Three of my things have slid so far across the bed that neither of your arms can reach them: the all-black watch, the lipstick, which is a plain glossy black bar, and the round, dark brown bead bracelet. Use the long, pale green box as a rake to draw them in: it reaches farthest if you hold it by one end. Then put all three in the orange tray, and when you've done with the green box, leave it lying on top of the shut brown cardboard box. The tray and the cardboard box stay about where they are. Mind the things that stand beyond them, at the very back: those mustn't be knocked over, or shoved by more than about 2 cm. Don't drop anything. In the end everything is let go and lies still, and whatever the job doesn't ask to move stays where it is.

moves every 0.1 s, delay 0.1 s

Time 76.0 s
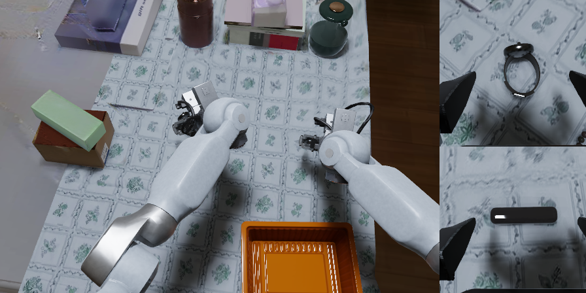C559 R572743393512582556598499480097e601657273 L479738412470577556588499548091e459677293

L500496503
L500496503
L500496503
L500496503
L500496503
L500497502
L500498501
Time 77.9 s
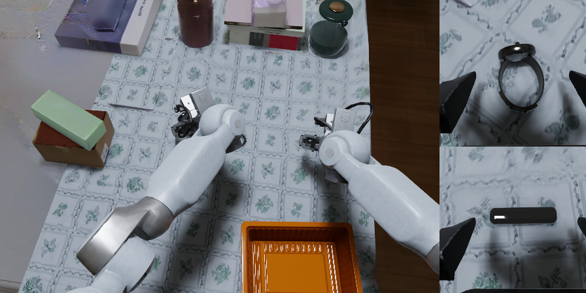C559 R572743393512582556598499480097e601657273 L478747416471576558588498547091e457674297

L499508501
L499509500e496494506
L498509500e495493507
L496507502499501501500
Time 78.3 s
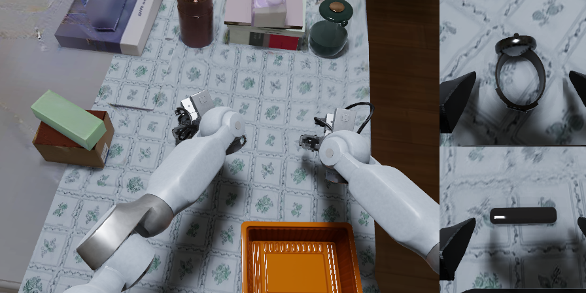C559 R572743393512582556598499480097e601657273 L478750416472576558588497547091e457672298

L497507501
L498505500499500500493
L501502499500500500493
L501501499500500500486
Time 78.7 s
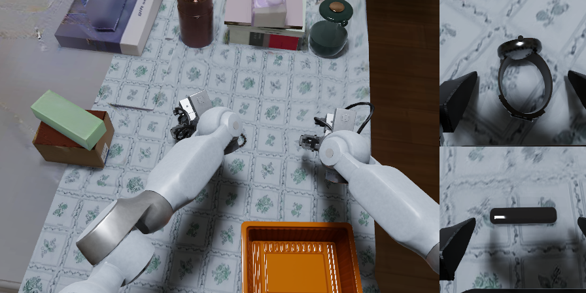C559 R572743393512582556598499480097e601657273 L477752417471576558588498547087e457671299

L501502499500500500486
L500502498500500500486
L501502498499500500486
L501503498499500500486
